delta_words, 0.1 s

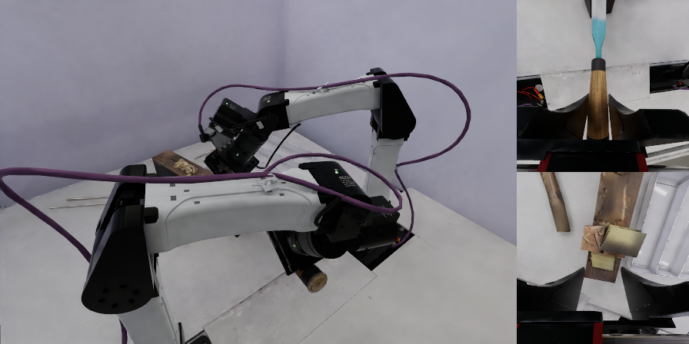R -71 481 595, -49 82 28, 49 0 87, 68. L 63 452 344, -24 74 63, 87 -12 48, 33. Camera 633, 0 60 80, 100 0 0

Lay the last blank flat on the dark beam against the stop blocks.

R right 17 up 33 near 4 tipaway 2 tipleft 2 open 1 L right 0 tipaway 0 close 11
